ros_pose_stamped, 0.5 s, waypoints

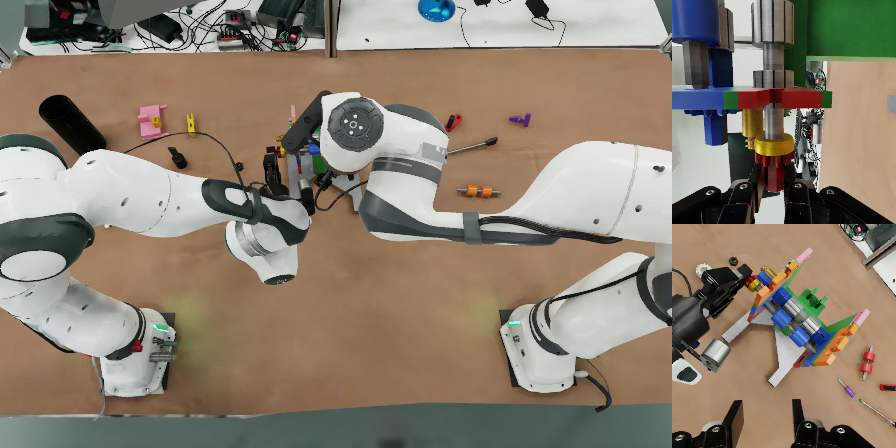R 282 -6 412, 40 6 -91, 73 -62 28, 44. L 417 164 237, 99 9 -12, -12 -2 -99, 17. Camera -177 3 1172, 39 0 -92, -1 -100 0
right_pose: {position: {x: 0.2818, y: -0.0056, z: 0.4125}, orientation: {x: 0.878, y: 0.431, z: 0.200, w: 0.062}}
right_gripper: {position: 0.0441}
left_pose: {position: {x: 0.4173, y: 0.1640, z: 0.2366}, orientation: {x: -0.558, y: 0.501, z: -0.449, w: 0.487}}
left_gripper: {position: 0.0170}

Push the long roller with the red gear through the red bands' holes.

right_pose: {position: {x: 0.2817, y: -0.0054, z: 0.4123}, orientation: {x: 0.878, y: 0.431, z: 0.200, w: 0.062}}
right_gripper: {position: 0.0443}
left_pose: {position: {x: 0.4180, y: 0.1579, z: 0.2363}, orientation: {x: -0.556, y: 0.501, z: -0.446, w: 0.491}}
left_gripper: {position: 0.0002}
